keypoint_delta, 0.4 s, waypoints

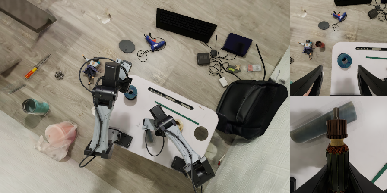R 84 1265 -3, -8 99 -8, 10 9 99, 29. L -100 1029 224, 20 88 44, 92 -2 -40, 59. Camera 1595, 0 99 13, 100 0 0

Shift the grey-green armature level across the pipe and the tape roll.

R508480483484501533464492474 L500500500504500498496500501
